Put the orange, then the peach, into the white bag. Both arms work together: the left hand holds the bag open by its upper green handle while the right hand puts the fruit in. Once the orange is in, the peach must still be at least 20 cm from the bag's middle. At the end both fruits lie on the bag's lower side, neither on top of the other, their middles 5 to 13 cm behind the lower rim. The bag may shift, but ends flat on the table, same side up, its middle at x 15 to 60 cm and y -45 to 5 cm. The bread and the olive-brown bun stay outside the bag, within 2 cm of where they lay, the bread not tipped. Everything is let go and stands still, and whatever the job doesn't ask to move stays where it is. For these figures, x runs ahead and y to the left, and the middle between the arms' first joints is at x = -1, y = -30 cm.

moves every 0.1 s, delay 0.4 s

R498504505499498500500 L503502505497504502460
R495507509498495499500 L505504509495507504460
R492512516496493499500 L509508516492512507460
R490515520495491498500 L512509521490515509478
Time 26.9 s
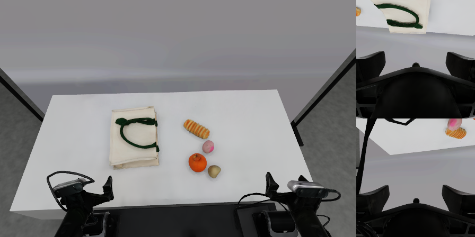C558 R585668298504540591401492509100 L430675299499551586400507494099

R487518524495490498500 L514511523489517510491
R485520525495489497500 L516512524488518510500
R483521526494489497500 L516512524489519510500
R481522526494489496500 L517511525489519510500
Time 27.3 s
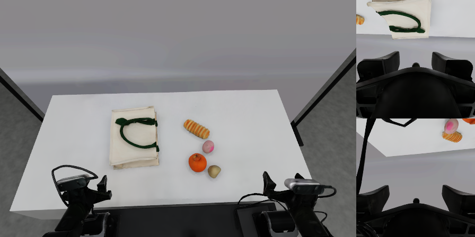C558 R583671301499543590400492503100 L431677301502557582400502501048

R479523525495488496500 L517510526490519509500
R477523524495488496500 L516509527491518509500
R474524522495487496500 L515510527492519510500
R473524521495487496500 L516511527492519510500
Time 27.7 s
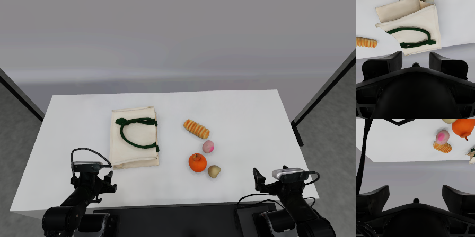C558 R577678308489550586401494490100 L435682308510570571403492522043

R472525519496488496500 L518513527491519509500
R471525518496488496500 L518514528491519509500
R471525517496488496500 L518515528491519509500
R471525516496488496500 L518516528491519509500
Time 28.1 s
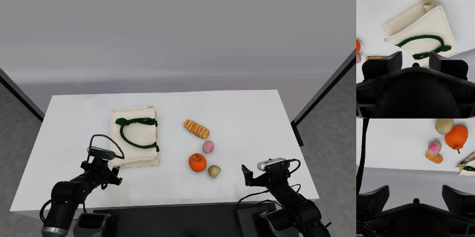C558 R570686315480557580403498478100 L440687316515580558411486542043

R471526515497488496500 L518518528492520509500
R470526514497487496500 L517519528492520509500
R470527512497487496500 L517522528492520509500
R470527512497487496500 L517522529492520509500
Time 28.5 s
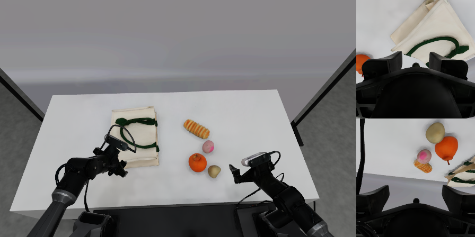C558 R560694321472563573406500465100 L444693324516589543423484562043

R470527511497487496500 L517523528492521509500
R470526511497486497500 L516524528492521509500
R469524512498486498500 L515526526491521510500
R469523511498487500500 L515528524490522510500
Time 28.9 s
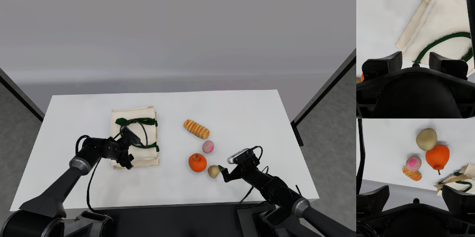C558 R551704325466568565412501453100 L450701332515595528440486579043

R472522510498488500500 L514527521490521509500
R477518508498490500500 L512525518491519508500
R482513506499492500500 L509519513493515506500
R485511505499493501500 L507516510494513506500
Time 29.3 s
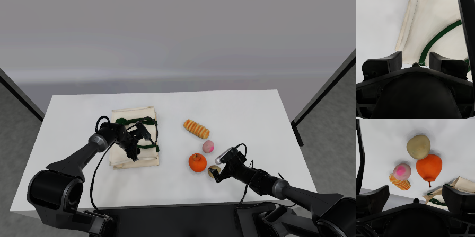C558 R543714327461573556419503441100 L455709342511598517460489591043

R487510504500494501500 L506514508495511505500
R488509504500495501500 L506512507495510504500
R490507503500496501500 L505510505496508504500
R493504503500497500500 L503507502497506503500
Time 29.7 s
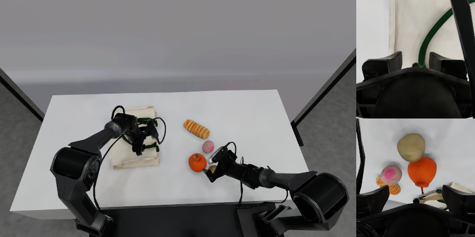C558 R536720330457575550426501433100 L458717349506600507479494598043

R494503503 L503506502497505502500
R493504502500497500500 L503506502497506502500
R493506502500496500500 L503506503497506503500
R492506502500496500500 L503507502497506503500
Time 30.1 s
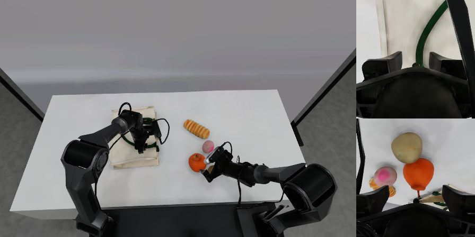C558 R533723330454576547428500431100 L460721352503600503488497599043

R493505502500496500500 L503506501497505503500
R495503502501497500500 L502504500497504502500
R496501501 L501502499498503501500
R497500501 L501500498
